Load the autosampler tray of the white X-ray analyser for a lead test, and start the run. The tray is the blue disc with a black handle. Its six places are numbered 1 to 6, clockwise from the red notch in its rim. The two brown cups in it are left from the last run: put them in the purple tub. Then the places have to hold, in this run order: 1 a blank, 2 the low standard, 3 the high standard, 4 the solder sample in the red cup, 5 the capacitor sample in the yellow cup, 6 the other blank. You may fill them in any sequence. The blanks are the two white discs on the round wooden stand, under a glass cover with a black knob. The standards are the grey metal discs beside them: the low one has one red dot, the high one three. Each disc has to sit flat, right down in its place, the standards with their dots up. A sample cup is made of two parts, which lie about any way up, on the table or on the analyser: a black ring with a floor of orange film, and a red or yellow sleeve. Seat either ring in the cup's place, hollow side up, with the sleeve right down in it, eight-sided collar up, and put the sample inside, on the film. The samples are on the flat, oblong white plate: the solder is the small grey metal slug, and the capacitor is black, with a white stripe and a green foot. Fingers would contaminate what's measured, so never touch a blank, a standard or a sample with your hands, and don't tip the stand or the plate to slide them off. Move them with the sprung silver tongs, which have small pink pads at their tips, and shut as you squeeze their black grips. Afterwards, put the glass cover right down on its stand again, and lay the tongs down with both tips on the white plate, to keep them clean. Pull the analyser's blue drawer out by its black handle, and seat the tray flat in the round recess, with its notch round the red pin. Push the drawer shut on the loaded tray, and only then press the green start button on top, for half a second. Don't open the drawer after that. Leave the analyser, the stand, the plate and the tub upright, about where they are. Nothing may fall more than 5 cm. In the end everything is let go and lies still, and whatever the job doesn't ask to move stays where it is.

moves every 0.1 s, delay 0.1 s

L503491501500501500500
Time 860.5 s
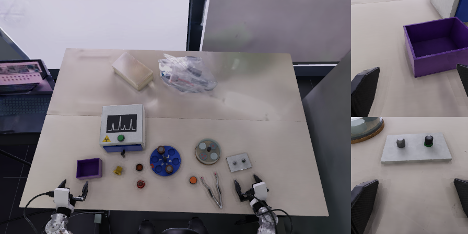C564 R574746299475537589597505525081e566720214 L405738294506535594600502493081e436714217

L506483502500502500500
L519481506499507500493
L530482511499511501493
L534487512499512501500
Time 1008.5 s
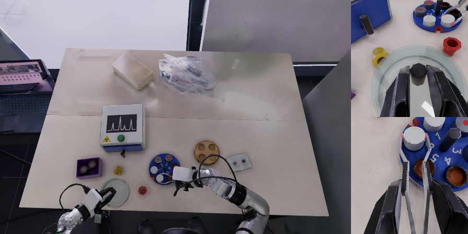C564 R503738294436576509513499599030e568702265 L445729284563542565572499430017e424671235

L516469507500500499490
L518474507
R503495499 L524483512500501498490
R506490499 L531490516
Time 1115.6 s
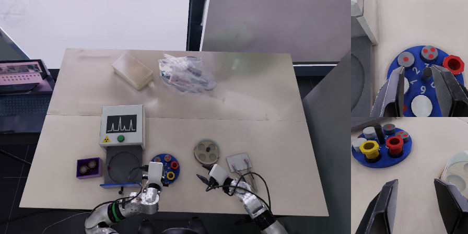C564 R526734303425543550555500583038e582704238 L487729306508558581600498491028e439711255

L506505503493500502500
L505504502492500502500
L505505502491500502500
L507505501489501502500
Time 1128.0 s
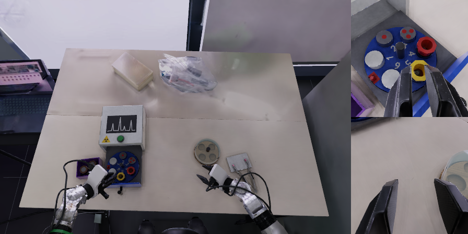C564 R526734303425543550555501583038e582704238 L445725296554559561578494437013e423679224

L497481469510494498488
L496486467508494498500
L495486476509492497500
L493485483511489495500
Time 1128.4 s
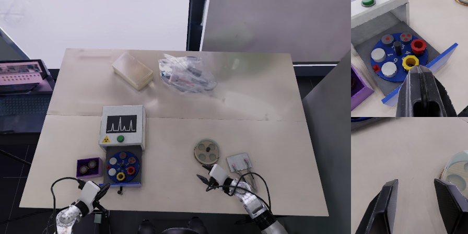C564 R526734303425543550555501583038e582704238 L443718287550548572583499444000e426685208

L493505490505490498500
L495525495498493501500
L498537496492496503500
L497528495493497501500
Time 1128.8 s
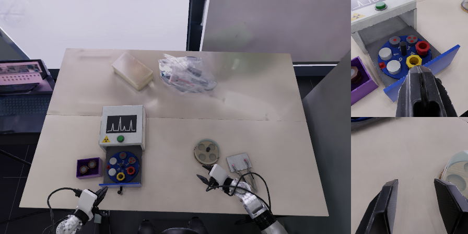C564 R526734303425543550555501583038e582704238 L441719284543543579588501452000e430688202

L498525495494498501500
L499523496495498501500
L500523496495499501500
L500521495495499501500
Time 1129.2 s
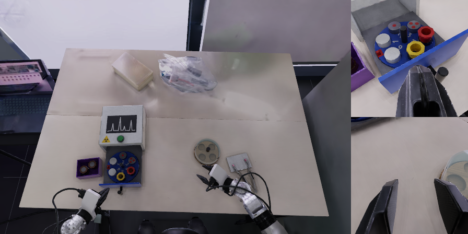C564 R526734303425543550555501583038e582704238 L441726284541547578588500453000e430690203

L500518495495499501500
L500516495496499501500
L500515496496499500500
L500514496496499500500
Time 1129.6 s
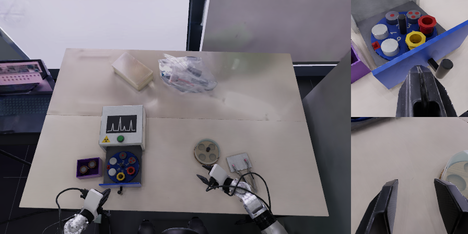C564 R526734303425543550555501583038e582704238 L441731284540551577589501453000e429692204

L500514495496499500500
L500512495497500500500
L500509495
L501506496
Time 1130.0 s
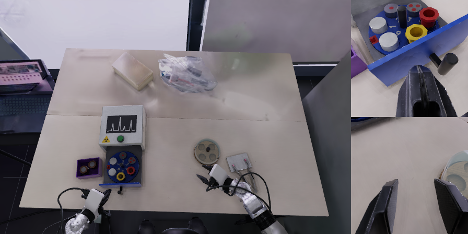C564 R526734303425543550555501583038e582704238 L440734284539552576589500454000e429692205

L501505496
L501505496
L501505495
L501504496
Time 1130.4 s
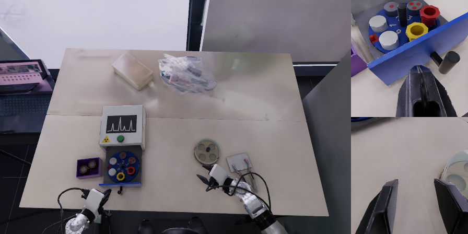C564 R526734303425543550555501583038e582704238 L440735284539553575589500454000e429693205

L501502498
hold
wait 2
L500501505
L500501511
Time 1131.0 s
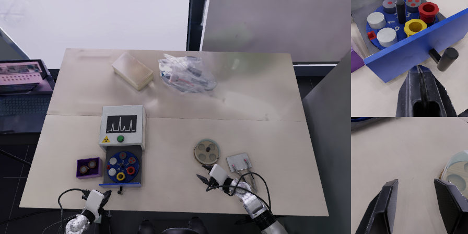C564 R526734303425543550555501583038e582704238 L441735283539553575589499454000e429693205

L499501516
L498502517
L498502522
L497501527
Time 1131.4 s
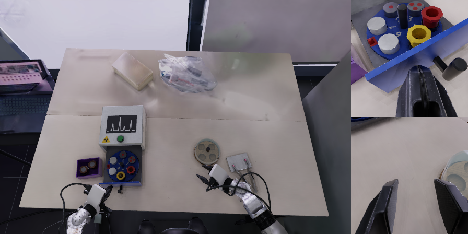C564 R526734303425543550555501583038e582704238 L441736289540553575588500453000e428694210

L496500534
L495500538
L496500526
L495502525
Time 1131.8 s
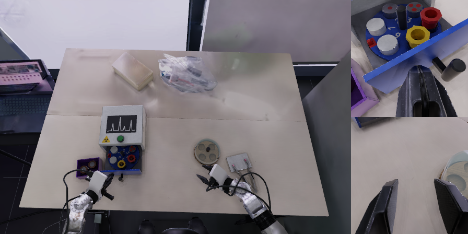C564 R526734303425543550555501583038e582704238 L441735301540553575588500453000e425697221

L495501531
L496499526
L495500523
L495500523
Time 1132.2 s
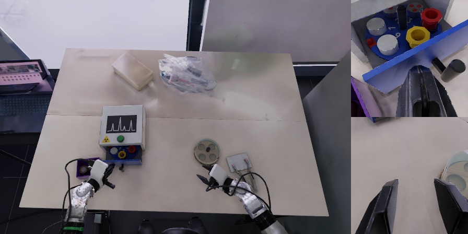C564 R526734303425543550555501583038e582704238 L441736310541553575588498453000e425699230

L495498527
L495498517
L496499514
L496499514
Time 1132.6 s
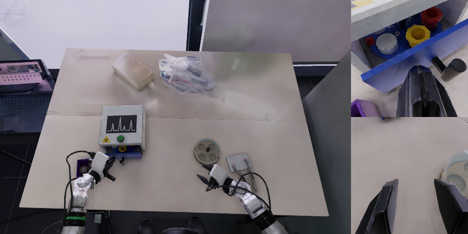C564 R526734303425543550555501583038e582704238 L440737317541554574588498453000e426700237

L496497516
L496496513
L497496512
L497496512
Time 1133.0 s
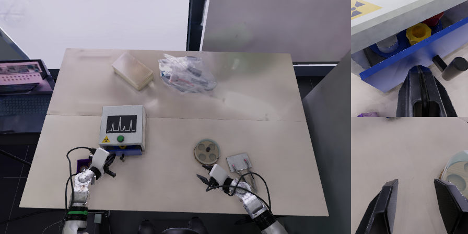C564 R526734303425543550555501583038e582704238 L440737320541554574588497453000e427701241

L497495512
L497495512
L497495509
L497494507
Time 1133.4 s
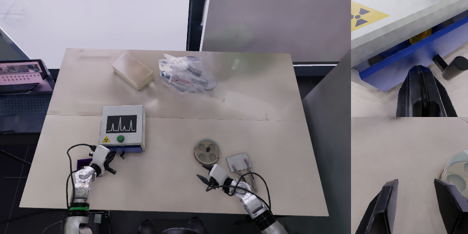C564 R526734303425543550555501583038e582704238 L440737323541554573588497453000e428702243

L498493505
L499493505
L499493505
L499492505
L499493504
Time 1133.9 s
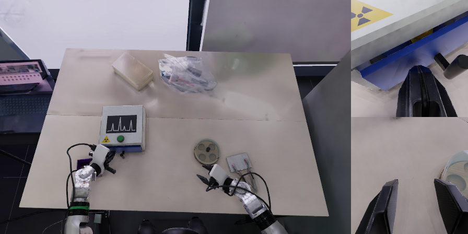C564 R526734303425543550555501583038e582704238 L440737323540555573588497454000e428702244

L499494503
L499495503
L499496502
L499496502
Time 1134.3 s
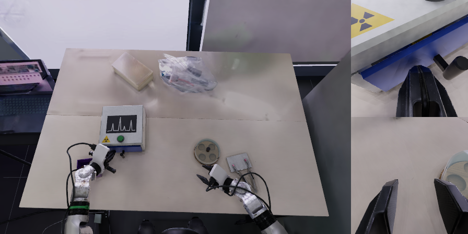C564 R526734303425543550555501583038e582704238 L440737324540555574588498453000e428701244

L500491495
L500485488
L503473481
L506466478
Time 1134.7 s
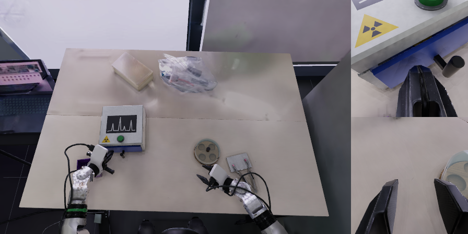C564 R526734303425543550555501583038e582704238 L438733322538554575589501454000e426699242

L513462499498494498500
L520463522498487497500
L522479531496483497500
L519501527492483498500
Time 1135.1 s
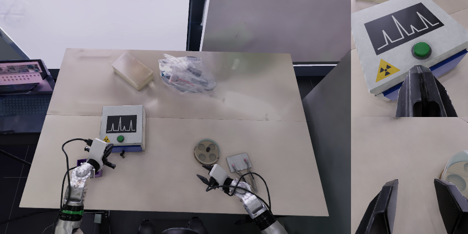C564 R526734303425543550555501583038e582704238 L443715326531550581593503463000e425694243

L514516516490487499500
L506521505492493500500
L500525497493497500500
L501524496496500499500
